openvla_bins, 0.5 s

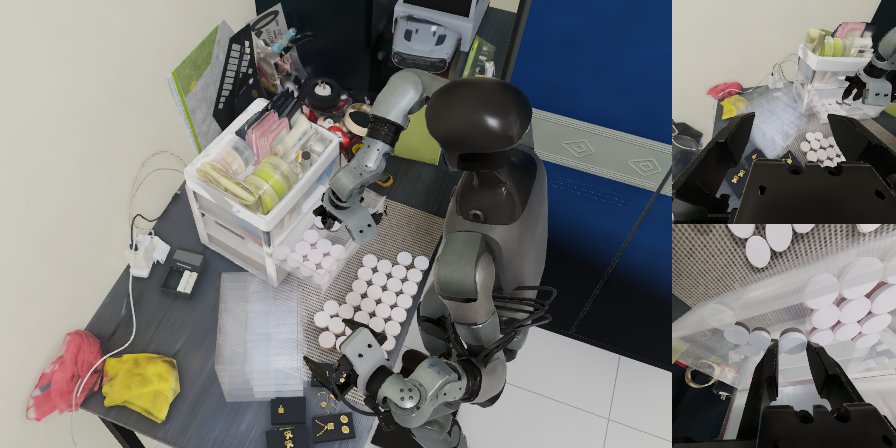R -6 -7 1374, -15 39 91, -78 52 -35, 28. L -11 186 1102, -68 -43 60, 71 -61 36, 82. Camera 1239, 0 -58 -82

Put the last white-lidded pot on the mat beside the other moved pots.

141 106 90 128 127 125 55 128 128 128 128 128 128 255
